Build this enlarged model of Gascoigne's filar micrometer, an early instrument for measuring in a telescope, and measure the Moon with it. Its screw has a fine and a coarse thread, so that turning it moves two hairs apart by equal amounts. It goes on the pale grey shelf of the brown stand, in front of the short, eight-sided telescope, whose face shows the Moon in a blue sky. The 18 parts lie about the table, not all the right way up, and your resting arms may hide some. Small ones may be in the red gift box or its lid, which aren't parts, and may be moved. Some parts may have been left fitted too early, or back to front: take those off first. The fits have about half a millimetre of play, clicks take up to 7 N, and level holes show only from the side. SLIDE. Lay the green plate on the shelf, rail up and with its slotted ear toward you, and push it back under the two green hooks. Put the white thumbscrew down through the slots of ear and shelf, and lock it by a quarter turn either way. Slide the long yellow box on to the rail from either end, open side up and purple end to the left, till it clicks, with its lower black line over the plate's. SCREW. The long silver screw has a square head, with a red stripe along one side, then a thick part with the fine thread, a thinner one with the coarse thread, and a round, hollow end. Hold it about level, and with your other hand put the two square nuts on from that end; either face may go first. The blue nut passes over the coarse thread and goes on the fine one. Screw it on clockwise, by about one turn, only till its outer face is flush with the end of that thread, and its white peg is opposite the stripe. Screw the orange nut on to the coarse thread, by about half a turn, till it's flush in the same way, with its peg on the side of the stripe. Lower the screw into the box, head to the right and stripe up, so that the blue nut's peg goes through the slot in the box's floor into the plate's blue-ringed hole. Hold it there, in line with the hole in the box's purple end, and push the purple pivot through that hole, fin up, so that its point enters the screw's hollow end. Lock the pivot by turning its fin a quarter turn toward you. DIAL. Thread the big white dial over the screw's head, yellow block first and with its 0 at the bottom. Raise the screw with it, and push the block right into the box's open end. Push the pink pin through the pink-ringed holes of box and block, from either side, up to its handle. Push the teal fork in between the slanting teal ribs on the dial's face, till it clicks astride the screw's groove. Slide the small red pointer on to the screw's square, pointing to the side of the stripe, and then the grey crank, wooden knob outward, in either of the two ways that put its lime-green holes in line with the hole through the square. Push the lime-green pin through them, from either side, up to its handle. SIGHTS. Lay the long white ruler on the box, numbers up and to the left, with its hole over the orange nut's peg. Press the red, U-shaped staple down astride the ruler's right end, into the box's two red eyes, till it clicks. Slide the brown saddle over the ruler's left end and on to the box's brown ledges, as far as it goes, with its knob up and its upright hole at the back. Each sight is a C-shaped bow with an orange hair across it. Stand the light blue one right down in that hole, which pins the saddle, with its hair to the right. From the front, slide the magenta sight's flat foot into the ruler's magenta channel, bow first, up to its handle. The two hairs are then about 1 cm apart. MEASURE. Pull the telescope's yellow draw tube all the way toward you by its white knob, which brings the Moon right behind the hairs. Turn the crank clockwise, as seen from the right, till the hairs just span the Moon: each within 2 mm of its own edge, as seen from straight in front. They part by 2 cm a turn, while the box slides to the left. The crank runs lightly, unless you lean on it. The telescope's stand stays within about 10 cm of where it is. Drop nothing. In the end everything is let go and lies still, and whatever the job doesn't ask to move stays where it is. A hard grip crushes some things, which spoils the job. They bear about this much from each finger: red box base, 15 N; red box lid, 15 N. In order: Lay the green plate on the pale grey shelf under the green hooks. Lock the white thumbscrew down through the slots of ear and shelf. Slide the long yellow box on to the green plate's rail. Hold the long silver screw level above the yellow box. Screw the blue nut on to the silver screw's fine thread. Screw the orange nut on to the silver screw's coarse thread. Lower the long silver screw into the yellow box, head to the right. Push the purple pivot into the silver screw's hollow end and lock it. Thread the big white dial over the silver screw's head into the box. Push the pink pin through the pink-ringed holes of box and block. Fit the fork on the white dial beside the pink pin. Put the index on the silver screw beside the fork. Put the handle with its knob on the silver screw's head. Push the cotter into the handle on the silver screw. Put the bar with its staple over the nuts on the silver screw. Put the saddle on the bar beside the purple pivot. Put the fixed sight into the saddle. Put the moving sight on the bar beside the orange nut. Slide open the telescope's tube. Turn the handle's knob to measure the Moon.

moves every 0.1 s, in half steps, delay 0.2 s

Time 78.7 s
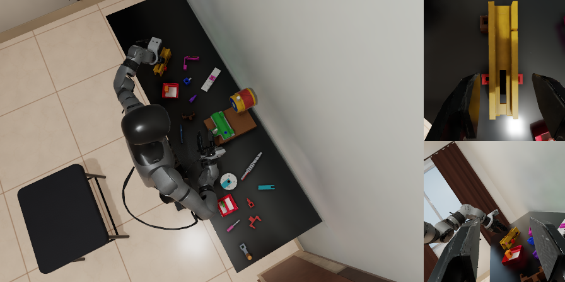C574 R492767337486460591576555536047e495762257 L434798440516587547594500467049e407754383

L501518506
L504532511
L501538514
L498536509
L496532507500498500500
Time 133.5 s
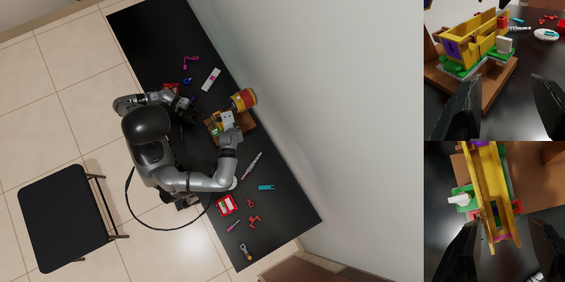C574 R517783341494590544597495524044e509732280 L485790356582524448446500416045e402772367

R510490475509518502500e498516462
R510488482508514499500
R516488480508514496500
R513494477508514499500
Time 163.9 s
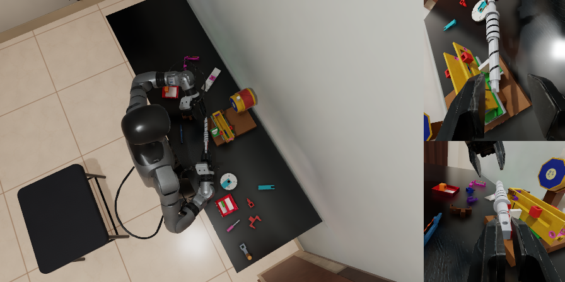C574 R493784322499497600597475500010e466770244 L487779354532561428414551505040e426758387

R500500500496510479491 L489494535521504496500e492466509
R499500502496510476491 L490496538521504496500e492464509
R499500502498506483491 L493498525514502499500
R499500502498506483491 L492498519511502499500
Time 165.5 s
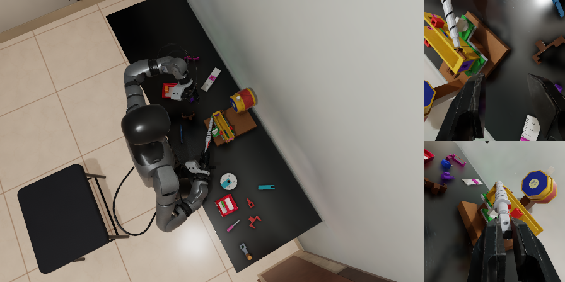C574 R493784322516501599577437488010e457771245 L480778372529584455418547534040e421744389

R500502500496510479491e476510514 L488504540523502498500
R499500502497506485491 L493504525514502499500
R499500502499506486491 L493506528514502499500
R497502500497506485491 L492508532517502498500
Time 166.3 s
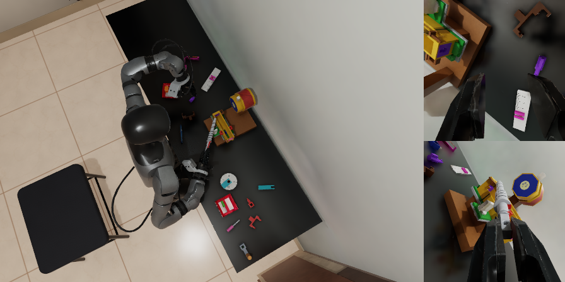C574 R494784322526499597558421484010e451773248 L476780382529592473422539548040e419740389

R497500500499504486491 L493512531518500497500
R497502500500504484491 L492514535518502497500
R497500500498504483491 L489516535520502498500
R497502500498504483491 L493514533518504497500
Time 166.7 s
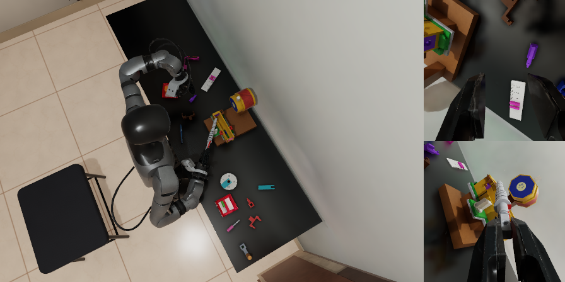C574 R494784322528498596550415483010e450774249 L474783387530594481422535552040e418739388

R500502500497504485491 L491516534520502498500
R497500500500502484491 L492516535518502497500e493486496
R497500500500500484491 L492518535518500497500
R496500502500500484491 L491520534518502497500
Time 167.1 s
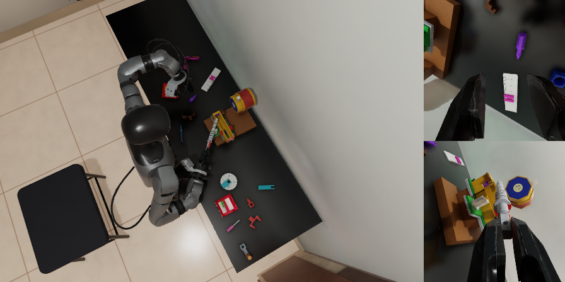C574 R494784322529497596542410484010e449774250 L473785391531595488424531557040e417738388

R497504500499500486491 L488522531518502500500
R499502502499500489491 L494512529517502498500
R499502502499498489491 L497510529515502497500
R499500502500498487491 L495514532515500497500
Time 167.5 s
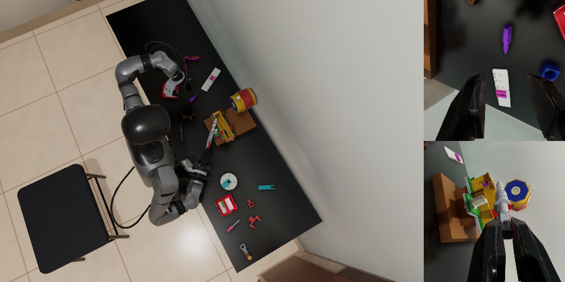C574 R494785321529495596533407486010e449775250 L471790395531595497426526562040e416736387

R497500500499498486491 L491518534518500497500
R497502500497496485491 L494516536521502496500
R499502502497496485491 L497514536521504496500e495496496
R499500502500496487491 L500510528517502495500
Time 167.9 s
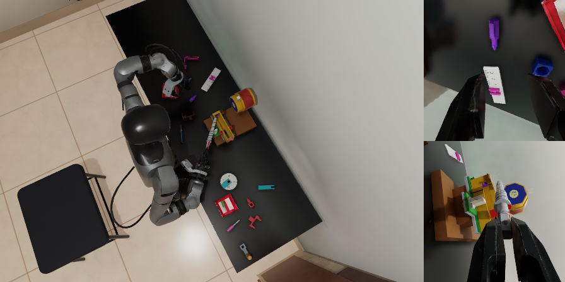C574 R494785321527494596525404487010e449775251 L469793399531595504427522564040e415734387

R498502499499498489491 L496512530517502498500
R498502499499496486491 L498512532518502497500
R498502499499496486491 L496514533518502497500
R500502500499496486491 L493514533518502497500
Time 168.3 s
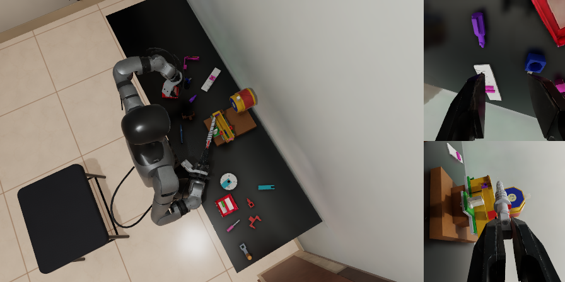C574 R494784322523493597516402490010e451775251 L468797403533594512429517568040e414734386

R500502500499498489491 L496510533518502497500
R500502500499496489491 L496510530517502498500
R498502499499498492491 L497508526514502499500
R498502499499498492491 L492510522511500499500
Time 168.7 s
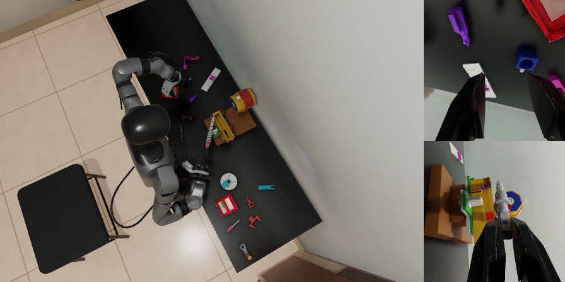C574 R494784322520493598509401491010e452775251 L467799406534592518430512570040e414734386

R500500500501498493491 L491510521510500500500
R500500500501498493491 L494508521511500499500e493512499
R500500500499498494491 L498504522511502499500
R500502500499500494491 L494506521510500500500
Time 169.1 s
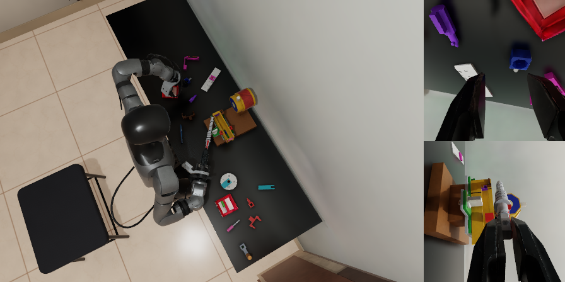C574 R493785322518492598503400492010e453776250 L466802408535591522430509571040e413735386

R500500500499500494491 L494504521510502500500
R500498500501500493491 L490508518509500502500
L493506518509500502500
R503498500501498496491 L493506518509500502500
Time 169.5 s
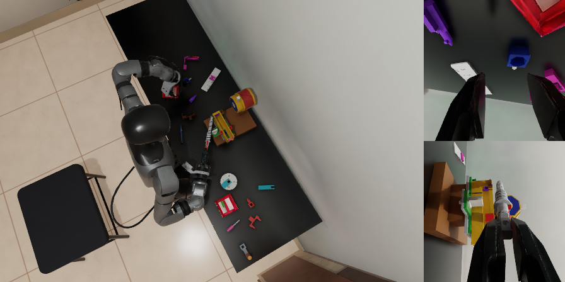C574 R493785322516493598500400493010e454776250 L466803410536590525432507573040e412737386

R503498500501498496491 L490508518509498502500
R503498500501500496491 L489508520509498502500
R500500500499500494491 L489508517507498501500
L489508517509500502500
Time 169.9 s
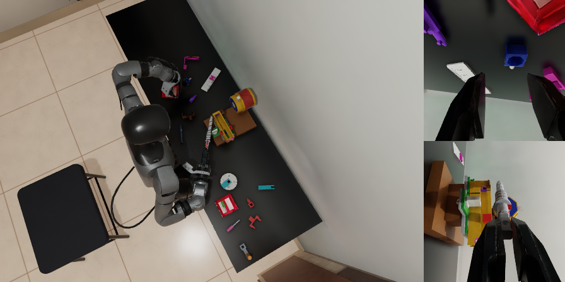C574 R493784322515493599497400493010e454776250 L466803412537588528432505574040e412738386

R499498502499498494491 L490508518507500501500
R500498500499498494491 L495506516507500501500
R500498500499498494491 L490506515506500502500
R500498500498494480491 L491504514506500502500
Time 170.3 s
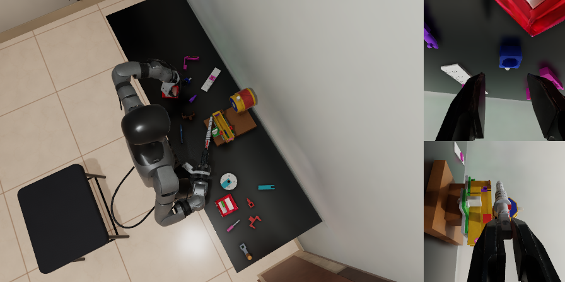C574 R493785322514493599495400494010e455775250 L465805413538587531433503574040e412739386

R500498500495490465491 L493502512
R500500500493486455491 L494500511
R500502500492486452491 L492500509
R500502500492486452491 L495500509
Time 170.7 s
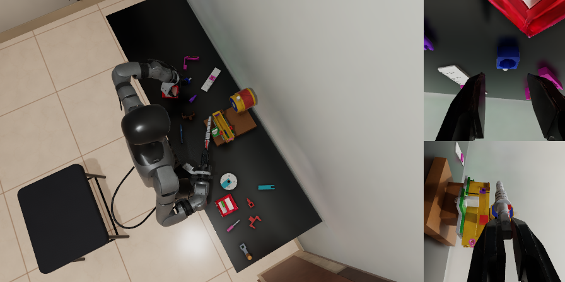C574 R493784322509493599483402495010e456775250 L465805414538587531433502574040e411740386

R497502500492486452491 L496500507
R497502500492486452491 L498498506
R499500502492486452491e535476477 L494502501
R502500501495490468491e529478480
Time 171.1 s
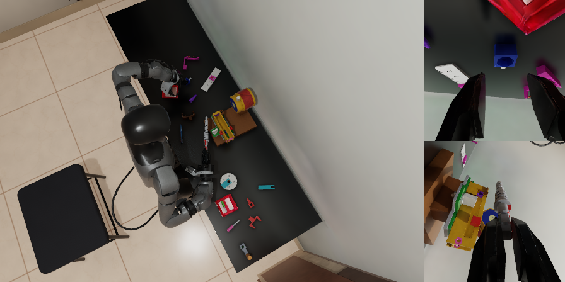C574 R493785322499496600457410496010e460774248 L465805415538587533433501574040e411740386

R502498501500496484491 L504496501
R502496504
hold
hold
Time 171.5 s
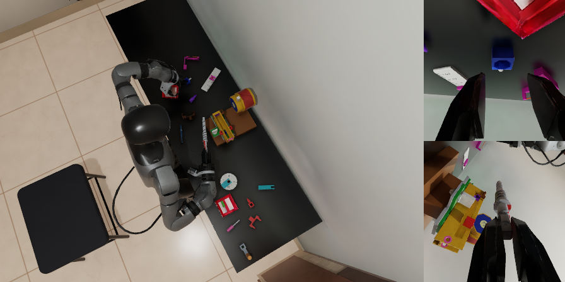C574 R492785322493499600443418495010e464772246 L464805415537587533433501574040e411740386

R504500498
hold
hold
hold
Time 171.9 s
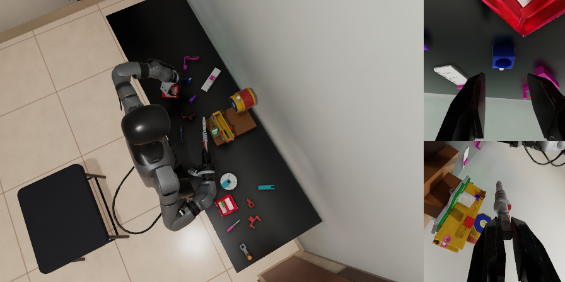C574 R493785322493499600443418495010e464772246 L464805415537587533433501574040e411740386

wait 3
L503514505
L506526508
L502538510
L493538505
L495528506
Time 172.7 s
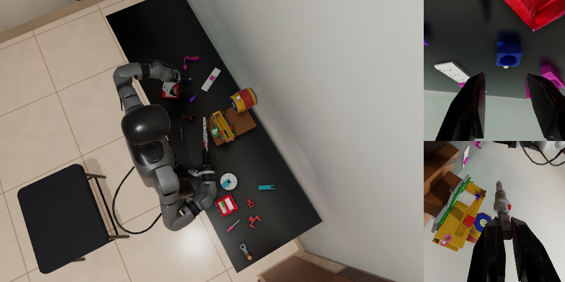C574 R493785322494499600442418495010e464772246 L467807415539586533433503574040e412743386

L496522505
L499518504
L500516503
L502516501500502500500
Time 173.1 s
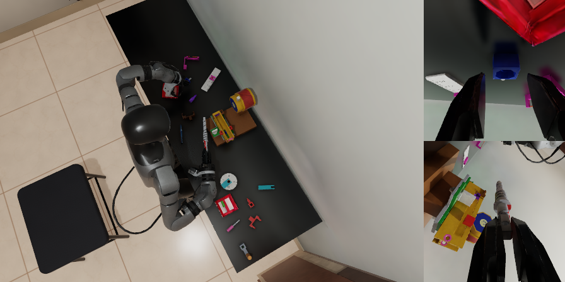C574 R493785322494499600442418495010e464772246 L467811417537587533433501574040e413748386

L502516501
L503514503
L503508503
L500506500
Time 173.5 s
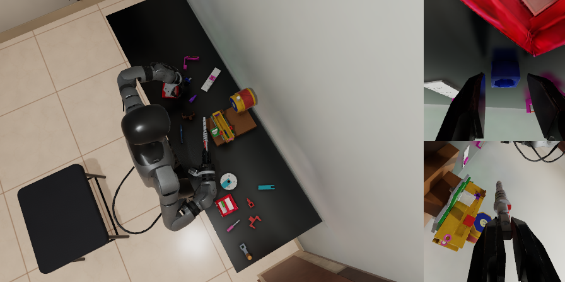C574 R493785322494499600442418495010e464772246 L467814417537587533433501574040e414750386

L500504497
L501504498
L503502497
hold
L501500498500500500461
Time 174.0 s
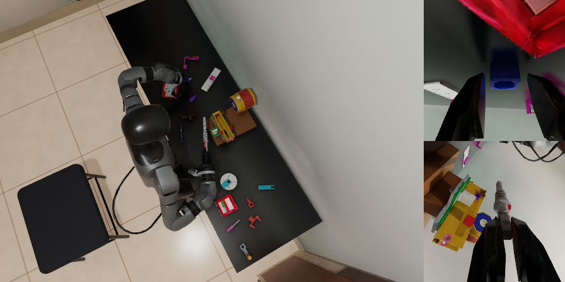C574 R493785322494499600442418495010e464772246 L467814418537587533433501574040e414751386

L501500498500500500461
L501500498500500500475
L501500498500500500475
L501500498500502500475
